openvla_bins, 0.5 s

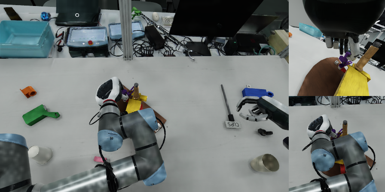R 428 64 705, -98 -2 18, 14 -71 69, 36, tips -29 110 191, -30 161 192, -52 159 185, -19 106 114, -62 116 85. L -103 -21 811, 71 -13 69, 53 74 -40, 21, tips -66 -109 174, -63 -151 176, -84 -159 173, -37 -102 119, -79 -117 77. Camera 844, 5 -50 -86

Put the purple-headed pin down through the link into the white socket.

128 128 128 128 128 128 97 128 128 128 128 128 128 128 128 128 128 128 128 128 128 128 127 129 130 128 125 131 0 128 128 128 128 128 128 128 128 128 128 128 128 128 128 128
